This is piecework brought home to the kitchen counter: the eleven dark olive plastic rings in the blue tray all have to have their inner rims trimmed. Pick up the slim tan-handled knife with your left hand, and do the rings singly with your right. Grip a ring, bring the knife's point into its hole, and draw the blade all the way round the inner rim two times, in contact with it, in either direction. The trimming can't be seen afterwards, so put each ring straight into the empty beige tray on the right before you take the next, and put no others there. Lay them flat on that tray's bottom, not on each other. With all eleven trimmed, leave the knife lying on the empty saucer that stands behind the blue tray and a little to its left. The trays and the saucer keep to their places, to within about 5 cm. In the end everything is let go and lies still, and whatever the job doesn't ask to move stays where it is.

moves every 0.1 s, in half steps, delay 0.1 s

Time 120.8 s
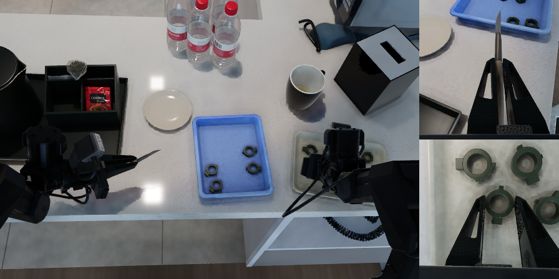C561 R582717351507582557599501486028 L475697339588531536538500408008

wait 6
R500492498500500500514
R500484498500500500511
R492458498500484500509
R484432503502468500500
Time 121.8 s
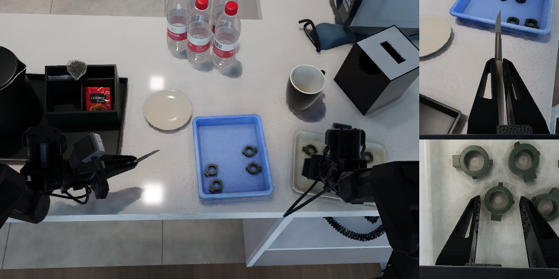C561 R582716349505583555600500491038 L475697339588531536538500408008

R468426506506452500500
R454438505506438500500
R444464499504434502500
R444480499502434502500
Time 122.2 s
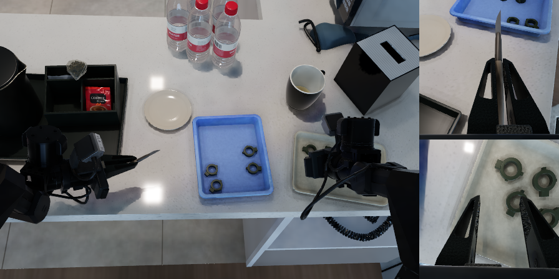C561 R573705350481582554594500533038 L475697339588531536538500408008

R444490497500434500500
R444496499500434500500
R444496499500434502500
R442496499500434502500
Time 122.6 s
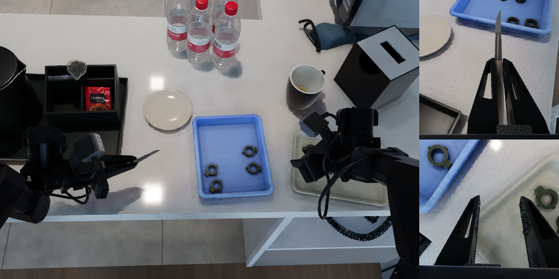C561 R562705348458582539568500574038 L475697339588531536538500408008

R440498499502434502500
R436500499500432500500
R432508496500432500500
R428514498500432502500
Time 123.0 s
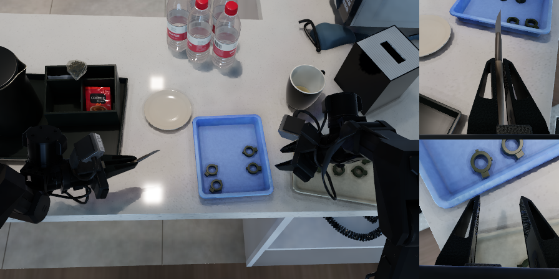C561 R551705347445582515525499597038 L475697339588531536538500408008

R440522499498448502500
R454526502500462500500
R476514501500480500500
R488502499
